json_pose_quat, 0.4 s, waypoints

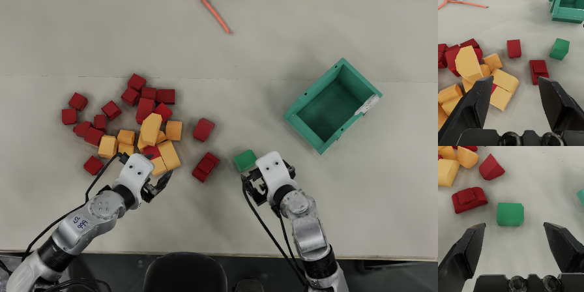R 321 -112 67, 63 42 -65, 55 -83 0, 67. L 316 89 102, 68 -52 -52, -60 -80 2, 49. Camera 45 -40 1227, 27 1 -96, 3 -100 0
{"right": {"position": [0.321, -0.112, 0.067], "rotation": [0.123, -0.870, -0.262, -0.399], "gripper": 0.067}, "left": {"position": [0.316, 0.089, 0.102], "rotation": [0.161, 0.829, -0.271, 0.462], "gripper": 0.049}}

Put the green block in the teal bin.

{"right": {"position": [0.327, -0.109, 0.069], "rotation": [0.118, -0.877, -0.258, -0.388], "gripper": 0.066}, "left": {"position": [0.316, 0.097, 0.104], "rotation": [0.158, 0.826, -0.268, 0.469], "gripper": 0.050}}
